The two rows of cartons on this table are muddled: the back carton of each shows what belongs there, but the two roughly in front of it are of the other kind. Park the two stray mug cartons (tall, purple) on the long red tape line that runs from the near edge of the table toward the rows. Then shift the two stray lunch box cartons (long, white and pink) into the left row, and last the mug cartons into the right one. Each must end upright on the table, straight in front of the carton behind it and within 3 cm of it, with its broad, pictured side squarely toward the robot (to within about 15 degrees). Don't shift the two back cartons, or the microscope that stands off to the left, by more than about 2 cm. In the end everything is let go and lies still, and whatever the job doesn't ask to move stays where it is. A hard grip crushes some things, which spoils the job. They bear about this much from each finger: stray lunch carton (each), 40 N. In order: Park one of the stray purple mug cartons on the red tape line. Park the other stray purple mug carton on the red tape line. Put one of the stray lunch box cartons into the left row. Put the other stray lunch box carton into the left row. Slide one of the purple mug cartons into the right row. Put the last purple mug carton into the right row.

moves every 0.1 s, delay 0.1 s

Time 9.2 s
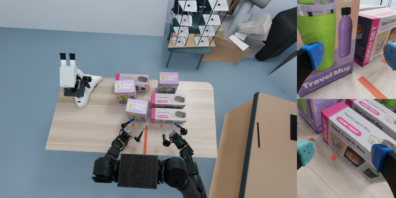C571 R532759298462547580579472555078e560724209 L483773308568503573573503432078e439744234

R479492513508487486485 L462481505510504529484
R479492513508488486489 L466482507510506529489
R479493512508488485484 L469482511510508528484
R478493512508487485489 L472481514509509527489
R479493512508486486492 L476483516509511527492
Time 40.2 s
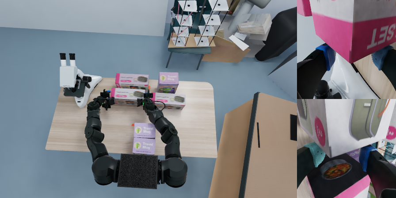C571 R500780354493575565506435576050e530724280 L434778362516561578497579439051e432722279

R502501500 L497501499
hold
hold
hold
hold
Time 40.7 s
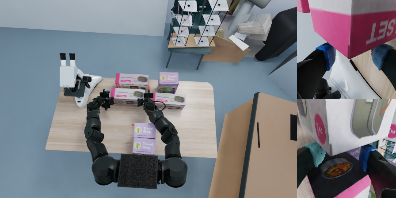C571 R501780354494576565507435576050e531724280 L433778361515561578497579439051e431722279

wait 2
R500495494500500501500 L499498498
R500490488 L497495496500501499500
R500482477501500505500 L497488489499502498500
R501475469502500507500 L498483484499503497500
R522476469502497508500 L513478480500506496500
R540479474503495508500e561495474 L527477478499507495500
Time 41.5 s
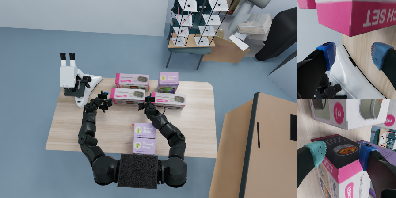C571 R503773344491574566510435575050e543728273 L431774356518563576497577437051e424723272

R560488487504496505500e561483477 L545483486499508495500
R563496495504495503500 L553491493499507495500
R563502498503496503500 L563496497498506494500
R563503500503497502500 L564498499498506494500
R565503501504499500500 L567498499499506494500
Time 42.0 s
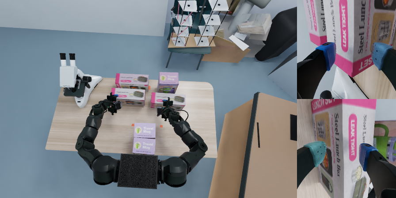C571 R530769338477569568509432572050e567722261 L453769350529564571496575434051e421726266

R565503500504500498500 L566498499499505494500
R562503498504500497500 L569497497498506494500
R562503498505500497500 L568497495498506495500
R555503496505501497500 L560495495499505495500
R548503495504502496500 L552493496499504495500e520500513
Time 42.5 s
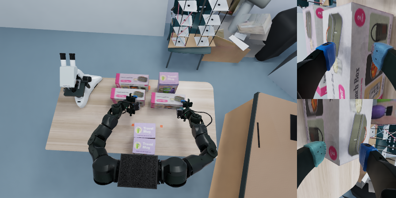C571 R564770338479562575507424565050e575714255 L489769347542563565497573431051e434732271

R533503496502501497500 L536495498499503497500e512496512
R524503497 L524496500
R511501499 L511498500
R504500500 L505498500
L502499501
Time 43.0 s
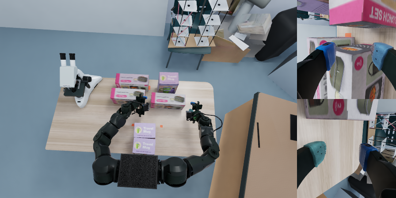C571 R574772336482562576506424564050e576713254 L499768346545563563496572430051e440732274

hold
L502498501
L502498501
L502499500
hold
hold
